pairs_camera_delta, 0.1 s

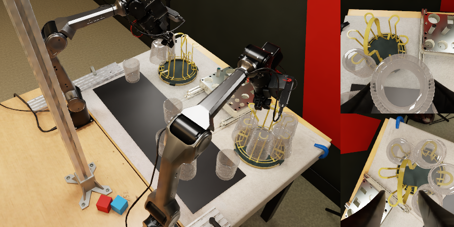R 321 -44 990, 43 47 77, -37 87 -33, 45. L -22 -290 1205, 41 29 87, 68 54 -50, 70. Camera 969, 0 -68 -74

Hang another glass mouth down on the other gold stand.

R: position x=+14 y=+2 z=+2 rotation rx=+6.9 ry=-4.4 rz=+7.5 grip=-9 | L: position x=+15 y=-56 z=+10 rotation rx=+0.5 ry=-6.6 rz=-8.5 grip=-41
